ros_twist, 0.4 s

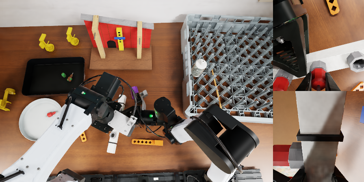R 241 86 89, 12 97 -20, -1 -20 -98, 24. L 215 102 131, -1 -19 -98, -89 45 -8, 17. Camera 70 27 792, 36 -1 -93, -4 -100 0

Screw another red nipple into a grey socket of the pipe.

right_twist: {linear: {x: 0.000, y: 0.002, z: 0.003}, angular: {x: 0.01, y: -0.02, z: 0.02}}
right_gripper: {position: 0.012}
left_twist: {linear: {x: 0.006, y: 0.012, z: 0.031}, angular: {x: 0.01, y: 0.00, z: 0.02}}
left_gripper: {position: 0.034}
